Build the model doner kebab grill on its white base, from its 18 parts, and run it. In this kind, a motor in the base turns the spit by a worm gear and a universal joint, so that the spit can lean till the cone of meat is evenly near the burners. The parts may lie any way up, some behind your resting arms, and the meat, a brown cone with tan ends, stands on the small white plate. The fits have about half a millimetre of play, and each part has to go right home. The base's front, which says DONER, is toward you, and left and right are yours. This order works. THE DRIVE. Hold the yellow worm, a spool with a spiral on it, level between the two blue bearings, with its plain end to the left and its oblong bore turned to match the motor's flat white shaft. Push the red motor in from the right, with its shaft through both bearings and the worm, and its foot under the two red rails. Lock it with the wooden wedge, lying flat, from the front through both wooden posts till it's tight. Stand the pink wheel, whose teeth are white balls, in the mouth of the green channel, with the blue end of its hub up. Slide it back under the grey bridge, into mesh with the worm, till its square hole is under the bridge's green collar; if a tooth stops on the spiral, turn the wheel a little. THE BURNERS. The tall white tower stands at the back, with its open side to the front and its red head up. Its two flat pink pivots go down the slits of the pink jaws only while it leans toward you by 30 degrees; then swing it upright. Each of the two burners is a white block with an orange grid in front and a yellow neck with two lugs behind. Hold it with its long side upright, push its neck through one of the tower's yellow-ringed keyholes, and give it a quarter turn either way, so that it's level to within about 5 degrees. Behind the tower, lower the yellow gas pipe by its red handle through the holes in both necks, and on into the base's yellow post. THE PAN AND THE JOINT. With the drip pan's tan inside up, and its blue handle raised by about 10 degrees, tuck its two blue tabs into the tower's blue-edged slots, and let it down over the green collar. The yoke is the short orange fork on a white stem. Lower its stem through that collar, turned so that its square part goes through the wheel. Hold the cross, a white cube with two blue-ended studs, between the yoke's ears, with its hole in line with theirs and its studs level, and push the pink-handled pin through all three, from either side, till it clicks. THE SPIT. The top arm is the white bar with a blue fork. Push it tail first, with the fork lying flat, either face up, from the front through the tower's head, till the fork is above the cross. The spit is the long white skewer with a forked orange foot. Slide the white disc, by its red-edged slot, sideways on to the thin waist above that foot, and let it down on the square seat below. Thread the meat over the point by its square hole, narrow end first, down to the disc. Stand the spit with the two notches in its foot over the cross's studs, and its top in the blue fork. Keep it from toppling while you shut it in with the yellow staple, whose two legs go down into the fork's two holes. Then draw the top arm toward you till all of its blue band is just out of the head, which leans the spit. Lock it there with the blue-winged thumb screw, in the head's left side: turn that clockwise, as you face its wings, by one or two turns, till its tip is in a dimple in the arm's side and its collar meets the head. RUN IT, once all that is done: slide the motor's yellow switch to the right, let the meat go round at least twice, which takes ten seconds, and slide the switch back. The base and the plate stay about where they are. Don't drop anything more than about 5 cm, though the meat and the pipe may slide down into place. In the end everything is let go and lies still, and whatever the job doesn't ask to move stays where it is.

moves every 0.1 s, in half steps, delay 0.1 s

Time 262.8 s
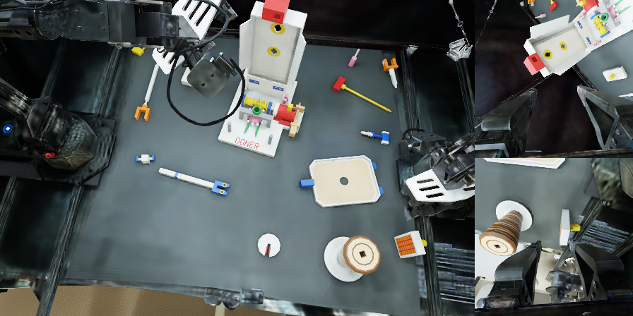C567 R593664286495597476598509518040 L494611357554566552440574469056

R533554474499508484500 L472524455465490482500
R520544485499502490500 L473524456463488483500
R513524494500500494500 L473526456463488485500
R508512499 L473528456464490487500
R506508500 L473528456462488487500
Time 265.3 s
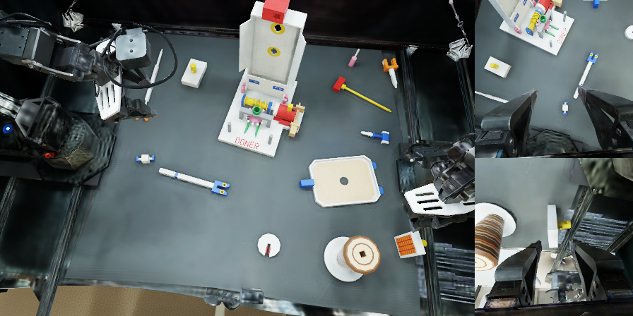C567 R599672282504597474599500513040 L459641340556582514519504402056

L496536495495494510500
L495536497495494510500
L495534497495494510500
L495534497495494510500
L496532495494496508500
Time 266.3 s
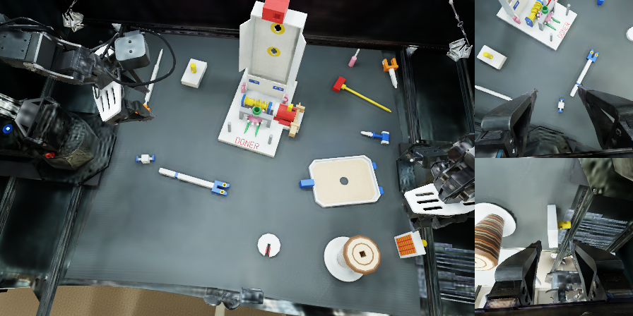C567 R599672282504597474599500513040 L456645340554583513525499403056

L503518497500500506500
L501512497
L499506498
hold
hold
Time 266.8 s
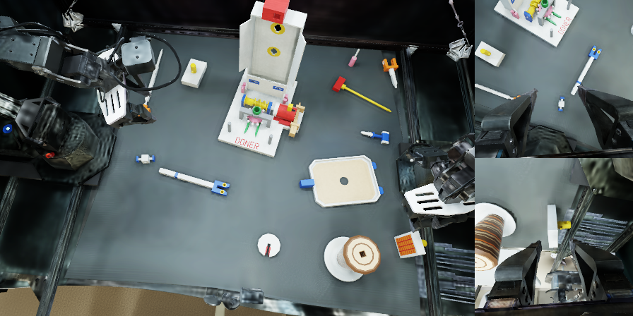C567 R599672282504597474599500513040 L457648340551585513526499403056

hold
R498520494
R495538491
R496544487
R499528490
R502524493
R503524495
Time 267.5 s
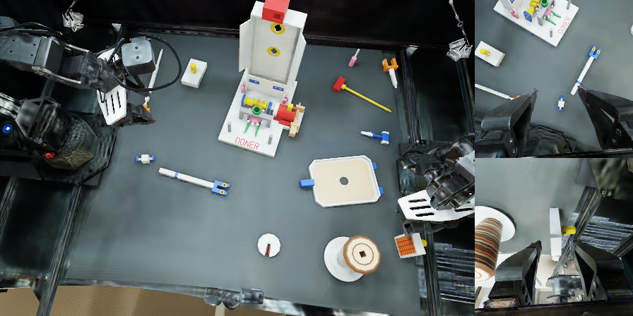C567 R598678280503597474599500512040 L457648340551585513526499403056

R503520495
R501518496
R503518497
R501516496
R503514495
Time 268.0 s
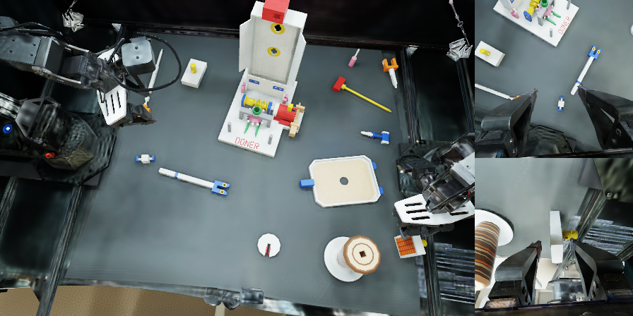C567 R598681280503597474599500512040 L457648340551585513526499403056

R503510497
R503512497
R503512497
R503512497
R501508497
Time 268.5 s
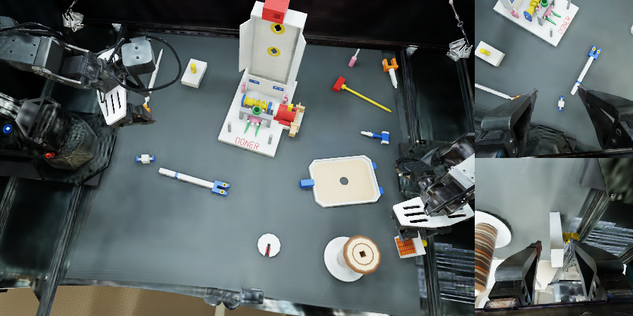C567 R598684279503597474599500513040 L457648340551585513526499403056

R502504499
hold
hold
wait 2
R503502501500498500460
R503502501500498500460
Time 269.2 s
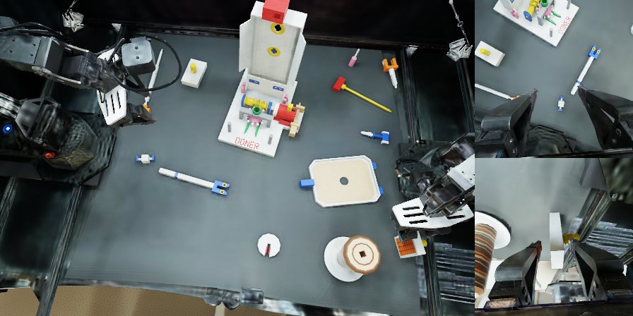C567 R598684279503597474599500512033 L457648340551585513526499403056

R500502500500498500475
R500500500500498500483
R500500500500500500483
R500500500500500500483
hold
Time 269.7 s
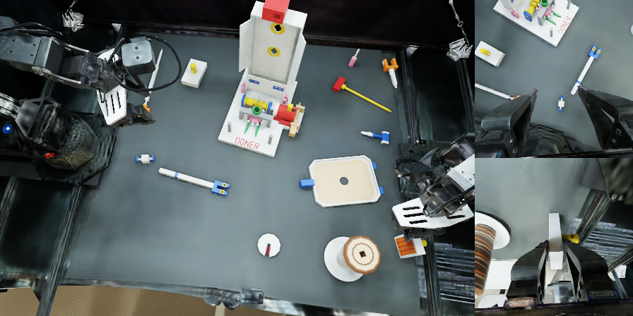C567 R598685279503597474599500513017 L457648340551585513526499403056

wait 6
R492472501499498504490 L510506511508496506510
R484442501501496508490 L518508521516490509510
R477432499499496511490 L519506519516490509506
R463450510508490516490 L530500521522488509500
R446466522515484520490 L542500530528482509500
R436466530521478525490 L553498531536482507500
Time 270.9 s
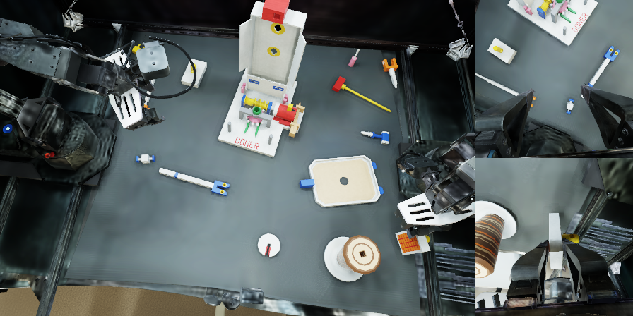C567 R596677280500598478598504519017 L460651344542587527533513407066

R432464531523476526490 L561492530539482504500
R430462532523476526490 L567488524542484499500
R429460532523476526490 L570484521545486496500
R427456535526476527490 L575480511545490489500
R424454538526478527490 L580476505546492485500
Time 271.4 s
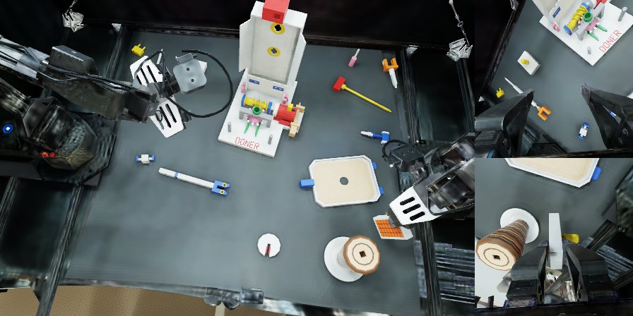C567 R583671287486599494590515540017 L472653350533575557544541420066

R422450537528478527490 L583476495544494481500
R422446539530478526490 L582474487543498477500
R443458525519486519490 L557476487528500482500
R443458525517490513490 L551476483523502482500
R436450530519490513490 L552476480522502478500
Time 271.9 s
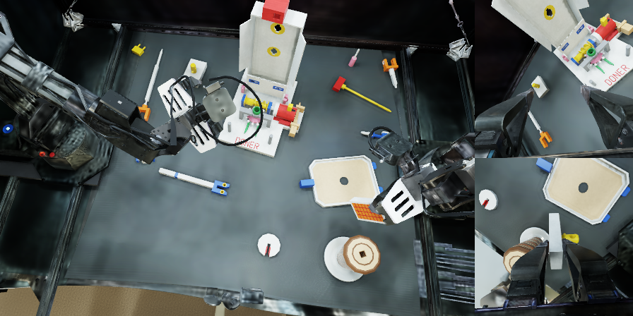C567 R571664293473596509580518558018 L487651349537552577551557436066

R431446534519490513490 L553478476524504477500
R429446539518494509490 L555478469524506477500
R425446542516496503490 L556480465521508476500
R424450544515498501490 L552480461521508474500
R424452551512500498490 L553478457520510472500
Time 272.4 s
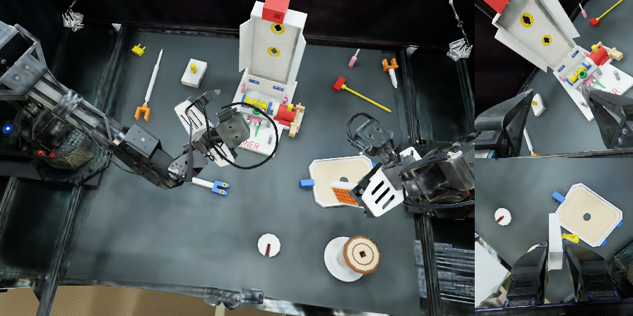C567 R558657300470593519574511566018 L498651343546533582556561444066

R427454552509500495490 L551478451520512472500
R430458555509502495490 L549480450518514473500
R433460558506502494490 L547482446516514472500
R434462560504500494490 L545484447514516472500
R437464563503502495490 L544484447514516472500
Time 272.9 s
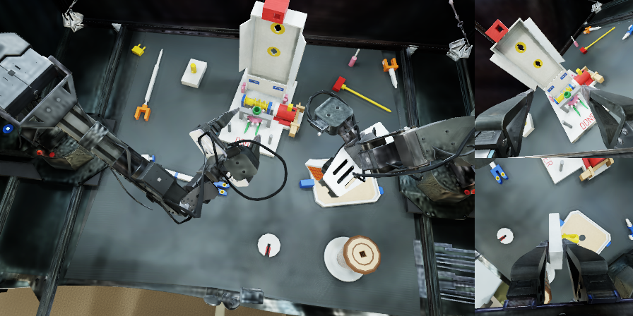C567 R544651310477594525573499569018 L508652333558513580561559447066

R442466566503502495490 L539486445512516473500
R449468563503500495490 L533486447508516474500
R456468557 L528486451507514477500
R467472545501502502490 L521480461504512480500
R473472539501502502490 L520478483503508484500
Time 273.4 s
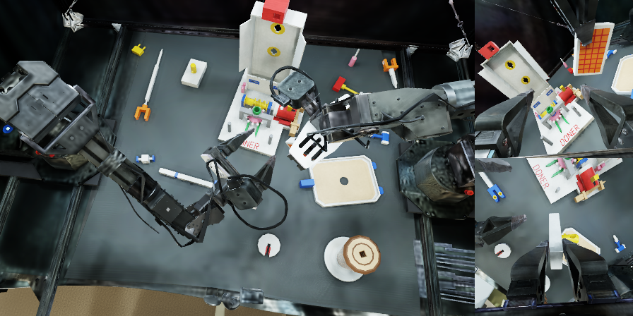C567 R534649321485595526571492570018 L516654322568498573562556444066

R478474535 L521476499500504487500
R479474532501502504490 L521474506499502490500
R483474531 L520476510497500491500
R484474527501500504490 L517474513499498490500
R487472523 L512476511499498492500
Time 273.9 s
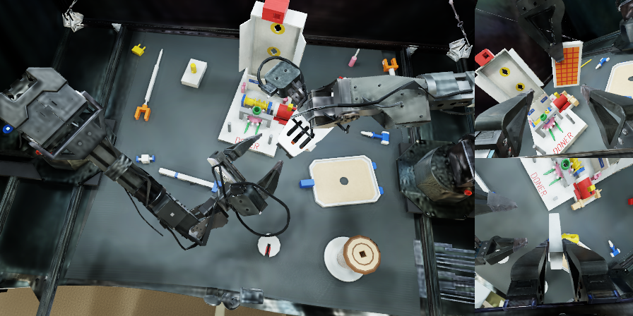C567 R530649326488596526570490570018 L520654320571494570561555443066

R489474523 L512474511497500492500
R489474523500502506490 L512474511497500491500
R487476523502502506490 L513474513497500491500
R488474521502502506490 L510476511497498491500
R493474517503502508490 L506474511497498492500
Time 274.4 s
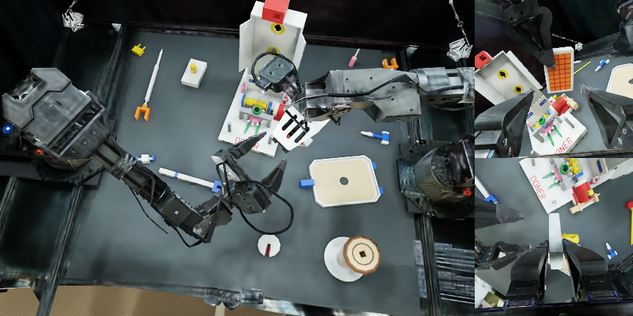C567 R529649328489596525570489571018 L522654321572493569561555442066

R494474515501504508490 L504474507497498492500
R494474513501504508490 L504474505497498492500
R496474512501504508490 L503474508497498492500
R494474513501502508490 L502474506497498492500
R497478509502502506490 L500476506497498492500
R497482505502502506490 L499482504496498495500
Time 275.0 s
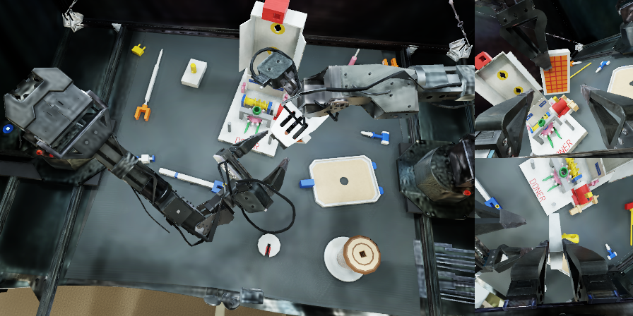C567 R528648330489596526570490570018 L523654322572492569562554443066

R501486502 L499482503
R501488502 L499488503
R500494500 L501496502
hold
hold
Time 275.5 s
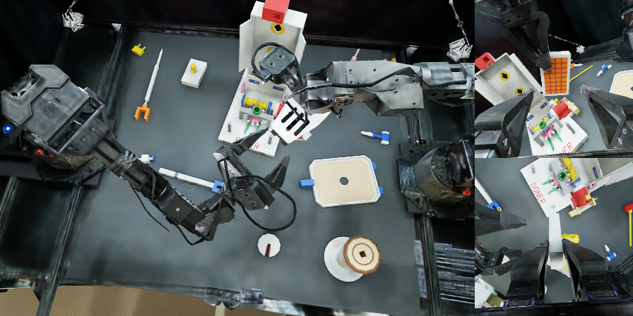C567 R528646330487596526571490570018 L523651322571491570563552442066

hold
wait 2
L512498511
L522496522502502499500
L527496525
L519498519
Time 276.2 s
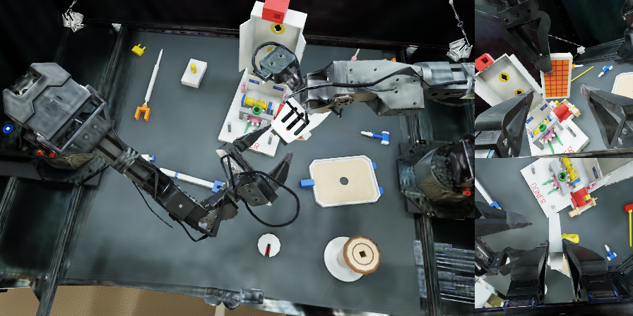C567 R528645330487596526571490570018 L525651325571491570563551442066

L515498512
L515500508
L516500509
L516502511
L516504509
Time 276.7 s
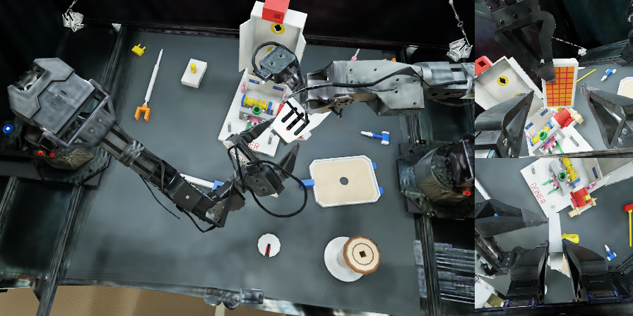C567 R528645330487596526571490570018 L528649328571491570564551442066

L510506505
L510508505
L512510504
L509510503
L506512500
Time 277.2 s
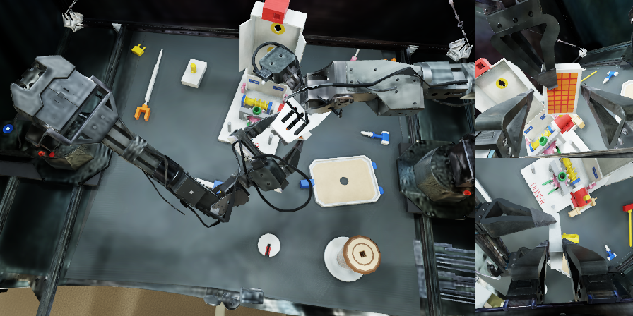C567 R528645330487596526571490570018 L530648330571491570564550442066

L503512497
L503512495
L503512497
L503510497
L503512495
L502510499
L502506499
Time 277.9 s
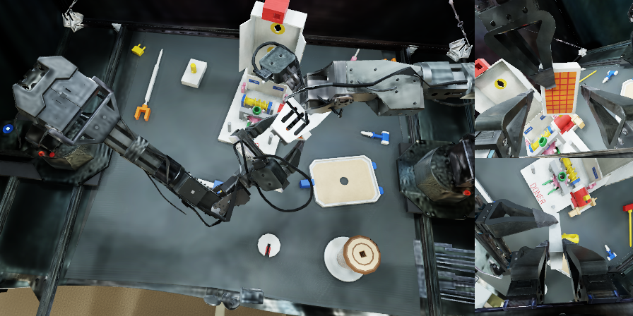C567 R528645330487596526571490570018 L530649330571491569563551442066

hold
hold
L500502500500500500460
L499500498500500500460
L500500500500500500460
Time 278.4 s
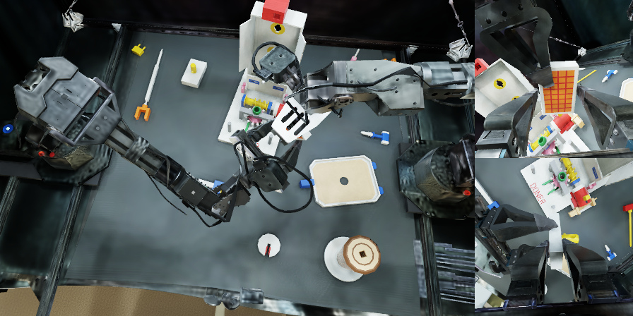C567 R528645330487596526571490570018 L530650330572491569563552442051

L500500500500500500460
L500500500500500500460
L500498500500500500460
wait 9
R501500502500500500514
R500500500500498500512
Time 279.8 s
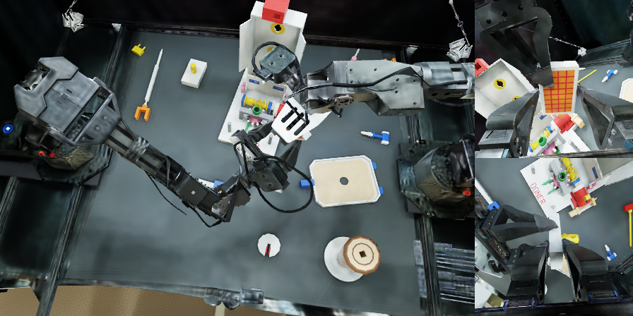C567 R528645330487596526571490570018 L530650330572491569563552442050

R501500502500500500510
hold
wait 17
R504478492501498502500
R507456483499496504500
R507442483
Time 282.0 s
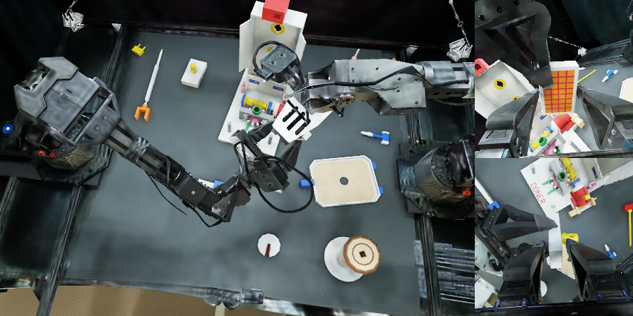C567 R528644330486596526571491570028 L530650330572491569563552442050

R506444479
R503458484500500500500
R501466489501502497500
R499480492
R498494494
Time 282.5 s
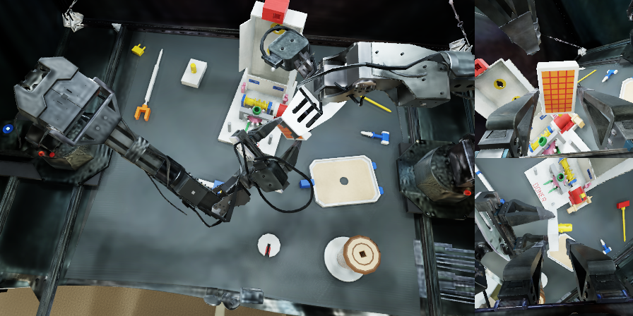C567 R530634328485595526571492570028 L530650330572491569563552442050

R497504497
R497504497
R495504497
R497506497
R497506497
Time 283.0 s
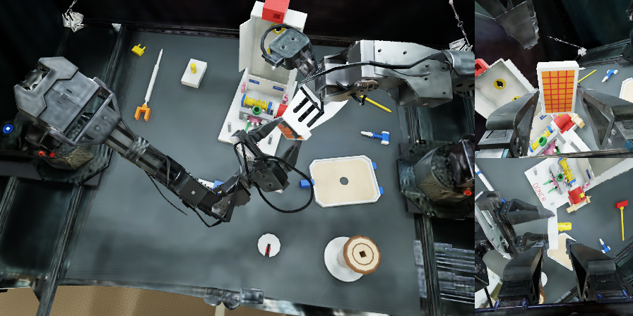C567 R530633328486595526571491570028 L530650330572491569563552442050

R497504499
hold
hold
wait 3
R530498507500492506500 L496506520492494494490
R559498512499484511500 L491514541486488490490
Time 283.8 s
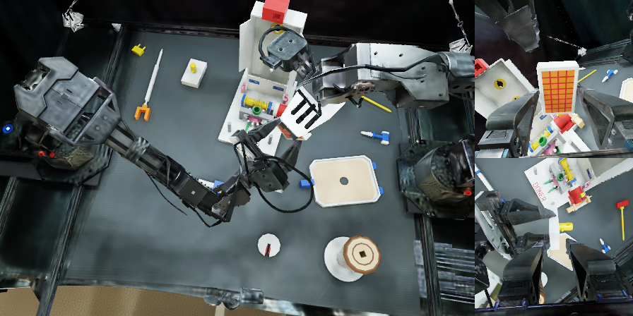C567 R530634327486595527571491570028 L530650330571491570563551442050

R556494511501484510500 L492512540489488491490
R564500514502486512500 L490514552489486491490
R575514515502482512500 L487520555486484490490
R573514516502484512500 L487522555487484492490
R574522513504484511500 L484524558487482492490
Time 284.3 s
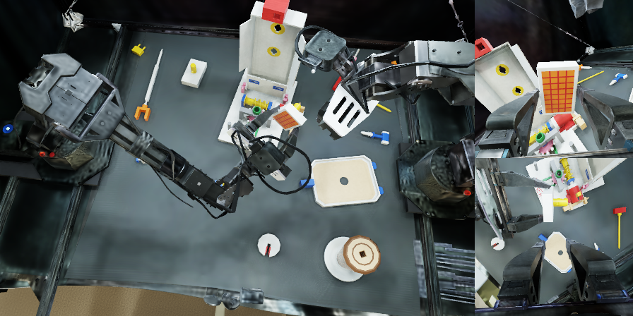C567 R542633329473593525561496579028 L528652339564493576573538443050

R577534510504482511500 L482524559485482488490
R570536508504484511500 L481522557488482489490
R570542508504484511500 L479522562487480487490
R570550508506484511500 L475526563485480486490
R559548506505488509500 L477524556488482489490
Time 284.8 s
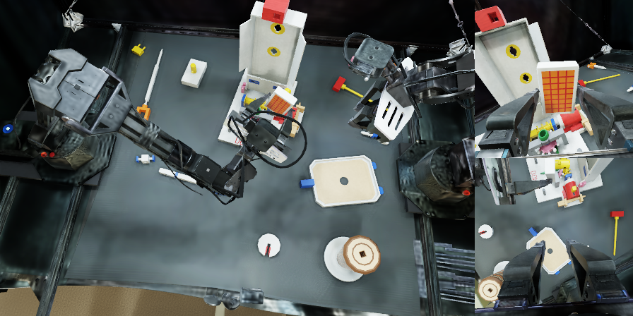C567 R558638330460589524550500587028 L525655350553496585583522449050

R554552503504488507500 L475526565487480487490
R556560502504486507500 L472528573487478485490
R541548503504492505500 L475522559491482491490
R522532503 L479522558494484494490
R509522501 L480522555493486492490
